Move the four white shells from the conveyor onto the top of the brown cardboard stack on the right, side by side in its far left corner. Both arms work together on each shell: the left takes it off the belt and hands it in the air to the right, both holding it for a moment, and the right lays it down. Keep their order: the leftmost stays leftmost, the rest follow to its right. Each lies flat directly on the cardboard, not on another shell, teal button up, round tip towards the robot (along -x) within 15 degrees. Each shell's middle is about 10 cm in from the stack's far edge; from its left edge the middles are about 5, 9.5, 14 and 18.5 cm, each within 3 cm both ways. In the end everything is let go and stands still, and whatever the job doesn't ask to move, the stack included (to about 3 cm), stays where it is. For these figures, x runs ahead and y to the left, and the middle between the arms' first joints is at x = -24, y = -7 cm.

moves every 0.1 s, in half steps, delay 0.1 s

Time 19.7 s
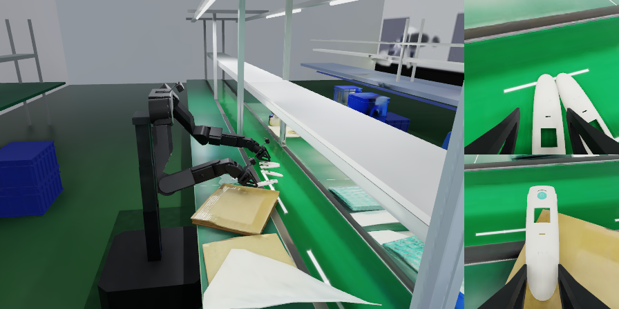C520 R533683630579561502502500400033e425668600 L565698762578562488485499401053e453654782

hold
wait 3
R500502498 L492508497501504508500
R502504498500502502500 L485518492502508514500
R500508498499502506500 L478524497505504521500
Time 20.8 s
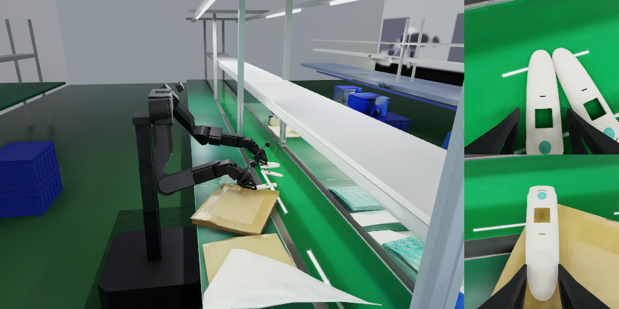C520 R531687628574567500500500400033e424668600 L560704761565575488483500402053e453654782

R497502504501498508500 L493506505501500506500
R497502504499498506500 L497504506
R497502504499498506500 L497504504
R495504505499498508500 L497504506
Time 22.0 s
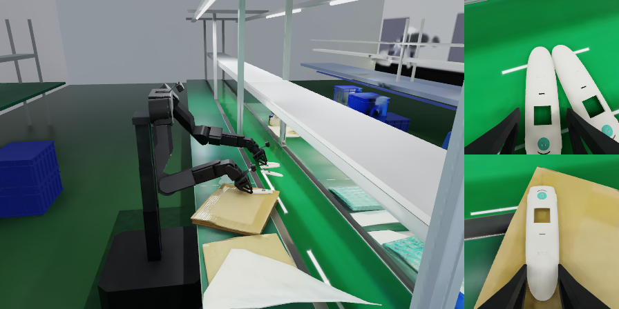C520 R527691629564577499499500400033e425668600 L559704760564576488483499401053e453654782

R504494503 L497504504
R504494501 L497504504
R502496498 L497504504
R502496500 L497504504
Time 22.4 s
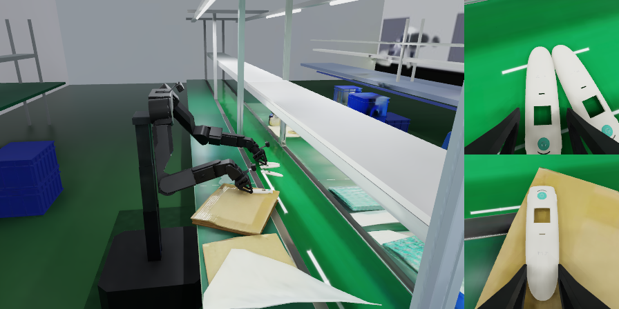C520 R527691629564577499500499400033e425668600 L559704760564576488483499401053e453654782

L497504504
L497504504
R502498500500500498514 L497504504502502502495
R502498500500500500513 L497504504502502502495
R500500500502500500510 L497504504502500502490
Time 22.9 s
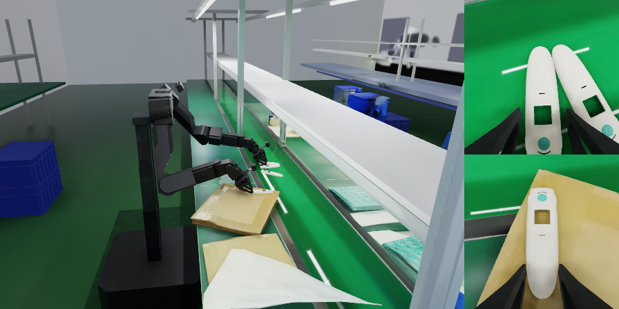C520 R527691629564577499500499400040e426668600 L559704761564576488483499402050e453654782

L498504502500500502490
L498504500500502502490
L500502500500502500490
L500504502500500500495
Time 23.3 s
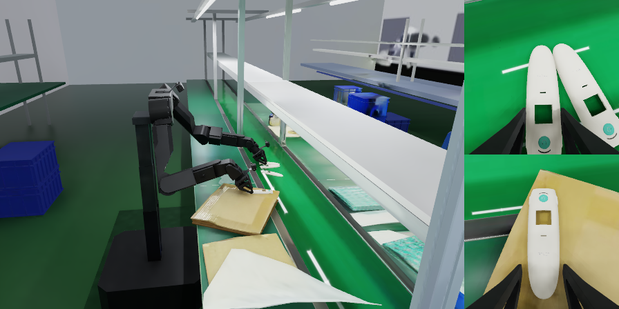C520 R527690629564577500500500400045e426668600 L559704761564576488482500402039e453654782

L500504502500500502495
R510490499499500490500 L508488501499498494495
R522478499499500480500 L518474499498498488505
R530468502500500472500 L531450496495500477500
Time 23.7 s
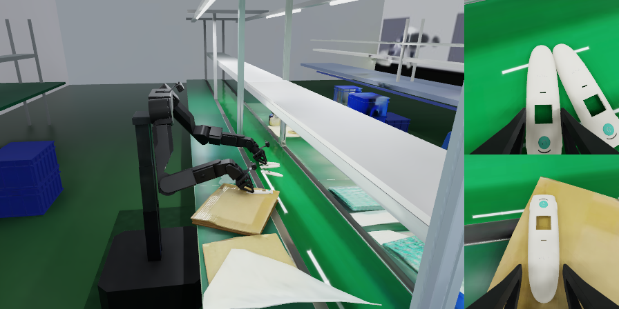C520 R530688629570572501501500400045e426668600 L560703761565575488482500402039e453654783

R534460501500500468500 L539428493494500471500
R518464502502498482500 L523416491497504479500
R503470508503496496500 L508406487498510488500
R499456522500484500532 L494394483499520490500
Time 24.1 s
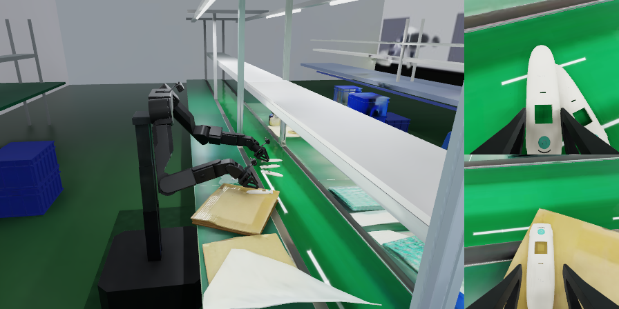C520 R533683629578563501501499400045e426667599 L562694757571569483478499403039e452653784

R499440538498474498532 L480396483501528492500
R500428542495466495520 L472400472503534492500
R496432558496462497500 L465408463503536492500
R493440564496462499500 L464418457503536492500
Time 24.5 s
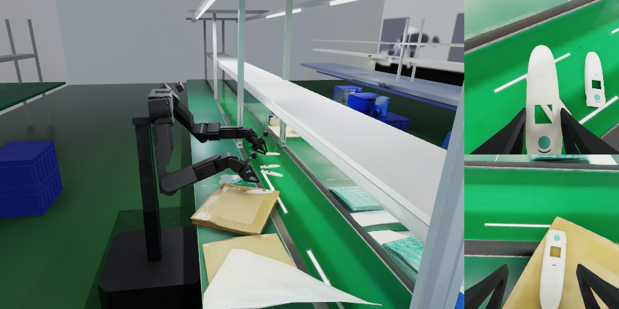C520 R533673636575564516523498403076e430663595 L555681750564570467456498410039e450652790

R493444566498462500500 L462430456503534492500
R496462540498476498500 L479450477503520494500
R494470540496476499500 L479458477503522494500
R488476555495466503500 L468460467503530496500
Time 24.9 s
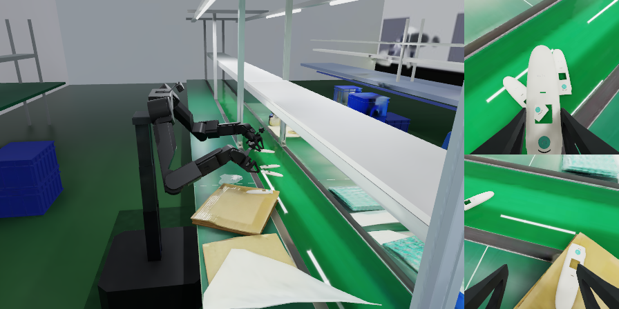C520 R532667645570565528540497408076e435659591 L548676743557570457441499419039e449650793

R493472564496460499500 L465458463505534493500
R496478558496462499500 L467456459503536492500
R492494557495464503500 L465464459503536494500
R494504556495464505500 L467470461503536494500e512488500
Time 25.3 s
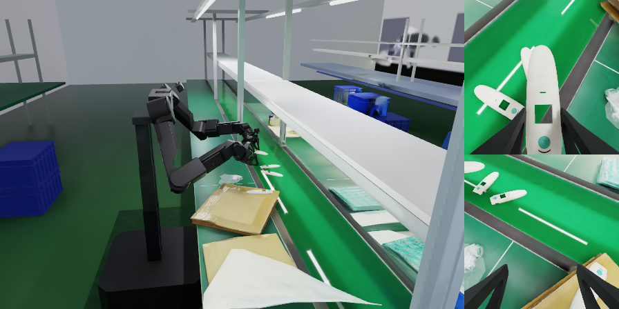C520 R529662659558567546566495425076e443655590 L538674732541572444420498439039e450648794

R495508554495464505500 L463472461503536494500e512490498
R497508550493466505500 L468472455501534496500
R497506552495466505500 L466474451503536496500
R497504554495464505500 L469474449503536496500
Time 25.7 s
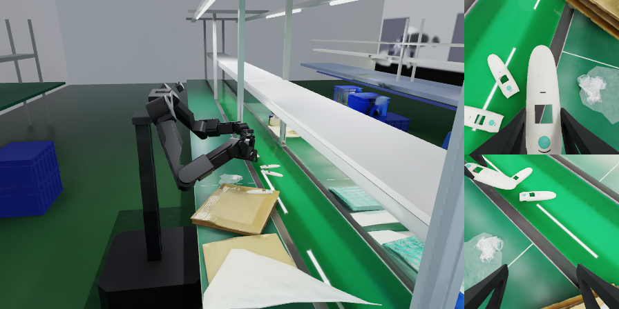C520 R526662670542570558584494446076e452651591 L528673725525574437407499462039e452647794

R496506556495464505500 L473474450501536496500
R498506558495464505500 L476478452501534496500
R495506566497464508500 L487482466500528498500
R495506568497464508500 L492482473500522498500
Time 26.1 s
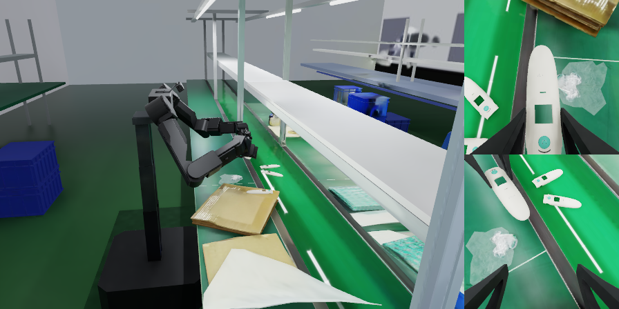C520 R525662680524573563595495470076e462647595 L520672717508574433401499487039e456644792

R495506562497464506500 L500484482500514498500
R496506556497464506500 L502482484501510496500
R497506548497466508500 L508482489
R500506542495468505500 L510480489
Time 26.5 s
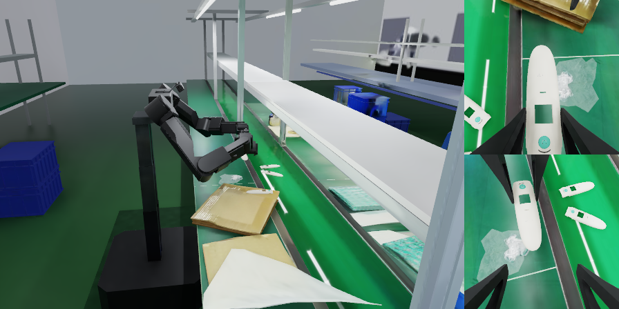C520 R523663689507575566600497493076e471644601 L518672716503575434400498494039e459642791

R501518538495474505500 L512480489
R501526538497480506500e537482535 L511480491
R498522528499488506500e523488523 L511480491
R499520520498494502500 L511480491
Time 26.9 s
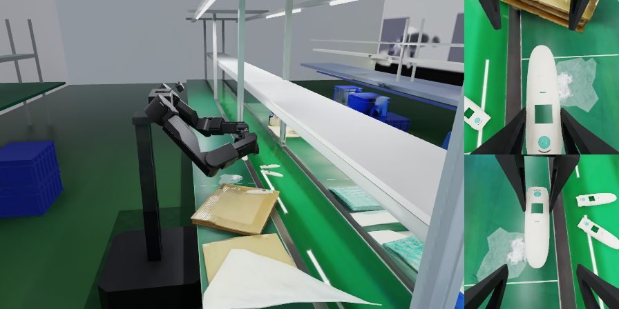C520 R522666696493577564599499511076e479640607 L519672715503575434400498494039e459642791

R499518522 L509482493
R496520526 L505490497
R494516525 L502496498
R496518518499498504500 L500496500
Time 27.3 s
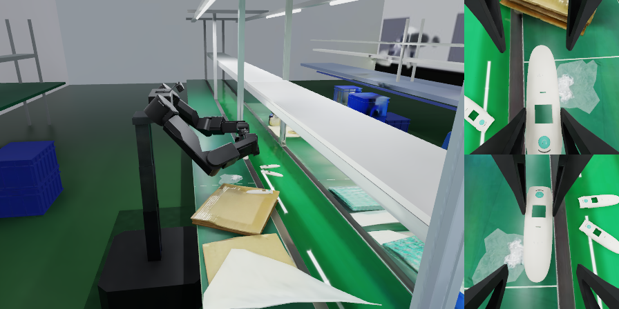C520 R523668698494577564599498512076e480640610 L519671714503575434400499495039e460641791

R494520517
R495520520
R493520521
R492518517
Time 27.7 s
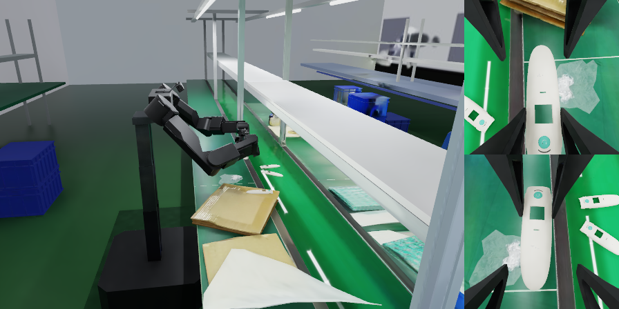C520 R523670700493577564599499512076e480641611 L519671714503575434400499495039e460641791

R492514513
R493510509
R493508509
R493508509
R492508511
R495508509
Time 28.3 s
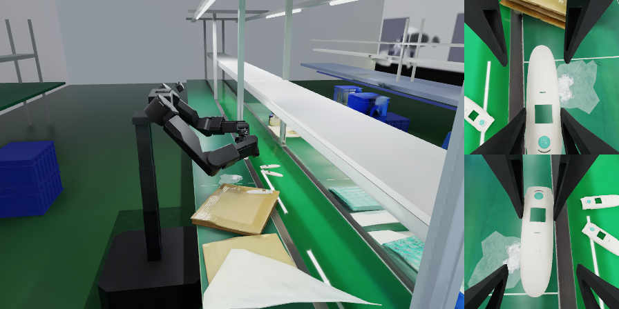C520 R522671701492577564599500512076e480642612 L519671714503575434400499495039e460641791

R497506504
hold
hold
hold
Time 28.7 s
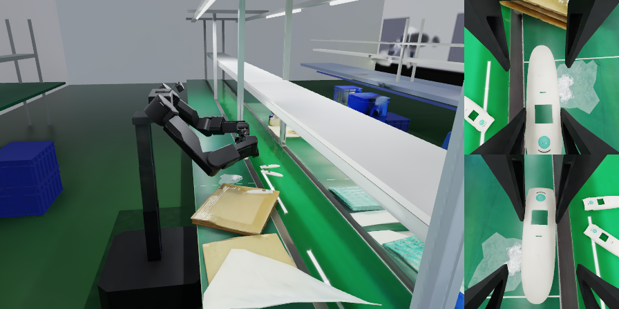C520 R522671701492577564599500513076e480642613 L519671714503575434400499495039e460641791

hold
R496500499500496500481
R492500499500494500481
R494498499502496500460
R500496498500498498460
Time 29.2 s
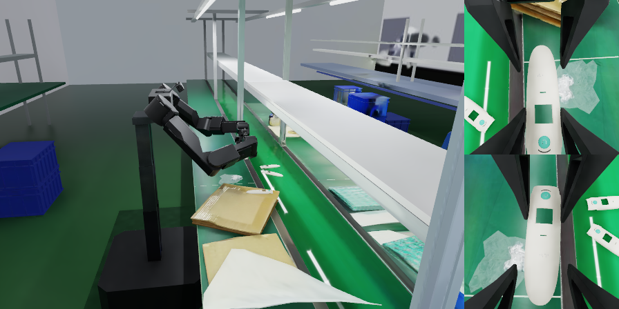C520 R521672701490577563599500516044e480642613 L519670714503575434400499495039e460641791

R502496498500500500460
R502494498502500500466
R502496498500500500466
R503496496500500500466
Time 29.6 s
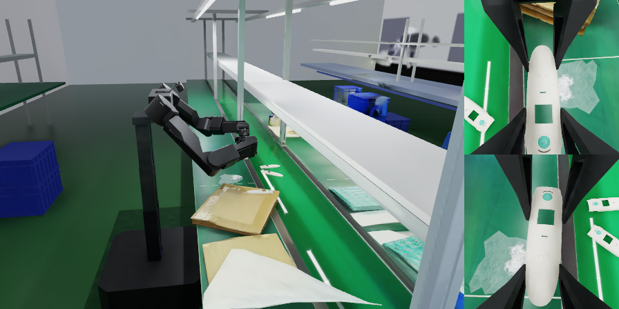C520 R520672701490577563599500516035e480642613 L519670714503575434400499495038e460641791

R502496498
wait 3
R500498500500500500505 L500500500500500500526
L500500500500500500526
L500500500500500500518
hold
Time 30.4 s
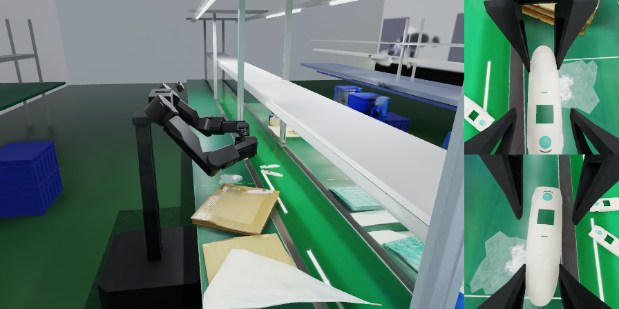C520 R520672701489577563599500516035e480642613 L519670714503575434400499494062e460641791

hold
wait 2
L499494504
L499488510
R503498494 L501478520500498500500
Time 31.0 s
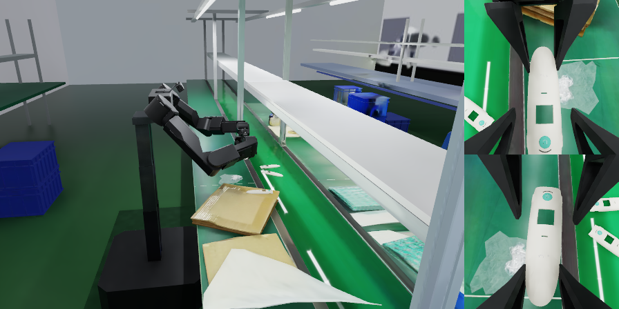C520 R520672701489577563599500516035e480642613 L519669714503574433400499494063e460640791

R504498488 L502472533
R504498472502508498500 L509478540503486496500
R506498456502516498500 L515484534501476496500
R505500436503528496500 L518494527499470496500
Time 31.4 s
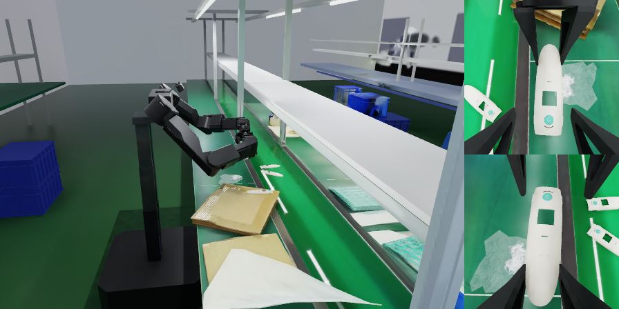C520 R522671698493576564599500512035e477643609 L523663720511574433401500484063e458639794

R502504428505534497500 L521510525498466498500
R496502425507534495500 L521518525496464499500
R501498423505536493500 L524514528496462497500
R500496425505536493500 L526512528496462497500
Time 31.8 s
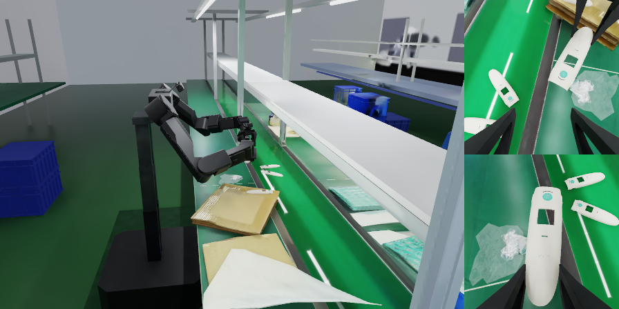C520 R524672684511574566599498485035e466646598 L531663725530573438409502458063e454643796

R500496425505534495500 L523512525496464497500
R501496423505534495500 L523512521496464497500
R503496422503536492500 L524512515496464497500
R499498421503536494500 L525514510496466497500
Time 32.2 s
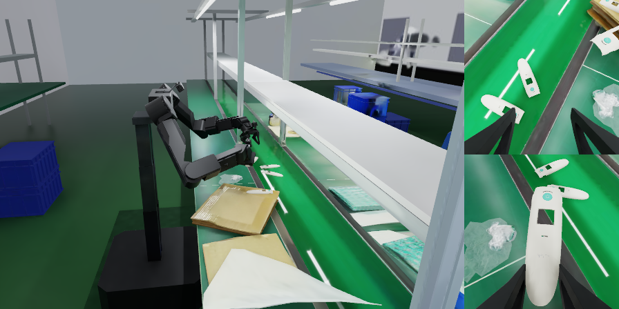C520 R525672671528571564593496463035e455648590 L538663732547571448423504436063e451647795

R498498425505536495500 L524516501494468497500
R500496425503536494500 L526526504494466497500
R501496423503536494500 L525536508494464499500
R501494423503536492500 L523550507492464501500
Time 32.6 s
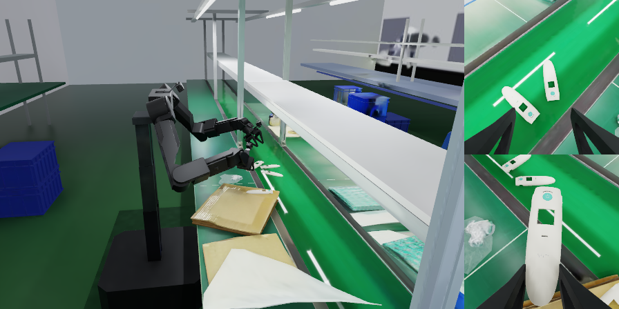C520 R527672655548568555578496437035e441650584 L548664737564568464447506416063e449652790

R501496423503536494500 L525560508494464501500
R499500423503536494500 L526574514495464503500
R503500424503536494500 L526582516494464503500
R501506423505536497500 L526586518494462503500
